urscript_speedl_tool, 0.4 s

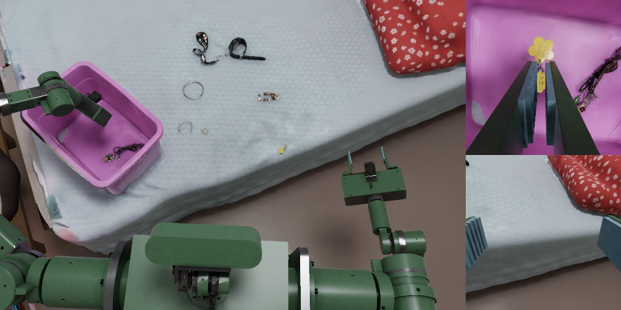R 396 1079 421, 6 33 94, 95 -31 5, 86. L -391 1123 558, 11 98 15, 84 -1 -55, 6. Camera 1237, 1 93 36, 100 -2 0

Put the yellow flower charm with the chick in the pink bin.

speedl(in_tool([0.000, 0.000, 0.000, 0.00, 0.00, 0.00]), a=5) # right
rq_move(1) # right
speedl(in_tool([-0.036, 0.012, 0.185, 0.00, -0.02, -0.03]), a=5) # left
rq_move(255) # left
